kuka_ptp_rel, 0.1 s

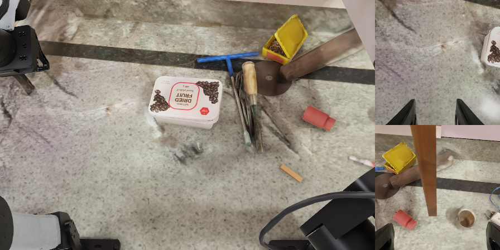R joints -59 64 69 -57 -44 -42, 238 -414 300, 83 -2 -56, -1 -100 2, 80. L joints 14 77 90 -79 11 7, 279 284 284, 43 -10 -90, 4 -99 13, 36. Camera -120 -10 730, 52 3 -85, 1 -100 -3

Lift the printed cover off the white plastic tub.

R: PTP_REL {A1 0.12, A2 -1.47, A3 -2.37, A4 1.39, A5 -0.97, A6 -0.94}
R: GRIP(38.2)
L: PTP_REL {A1 -0.28, A2 -0.40, A3 -2.45, A4 2.05, A5 1.67, A6 -1.54}
L: GRIP(29.8)
